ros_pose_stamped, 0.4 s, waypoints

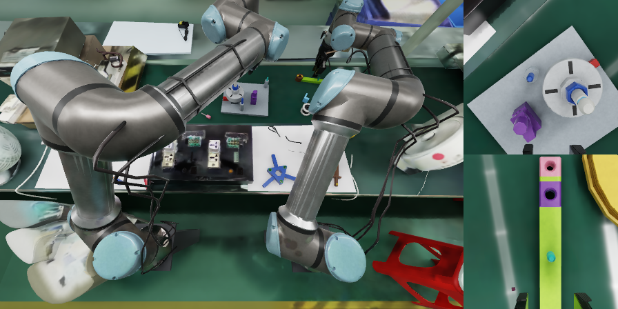R 839 -439 59, 0 0 -100, -99 16 0, 41. L 684 -60 214, 9 -10 -99, 67 74 -1, 33. Camera 76 1 753, 38 0 -93, 1 -100 0
right_pose: {position: {x: 0.8386, y: -0.4392, z: 0.0586}, orientation: {x: -0.648, y: 0.762, z: 0.000, w: 0.002}}
right_gripper: {position: 0.0405}
left_pose: {position: {x: 0.6836, y: -0.0604, z: 0.2139}, orientation: {x: 0.360, y: 0.930, z: -0.030, w: 0.062}}
left_gripper: {position: 0.0328}

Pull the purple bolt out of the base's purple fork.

right_pose: {position: {x: 0.8386, y: -0.4392, z: 0.0585}, orientation: {x: -0.648, y: 0.762, z: 0.000, w: 0.002}}
right_gripper: {position: 0.0400}
left_pose: {position: {x: 0.6705, y: -0.1029, z: 0.1319}, orientation: {x: 0.411, y: 0.901, z: -0.056, w: 0.122}}
left_gripper: {position: 0.0334}
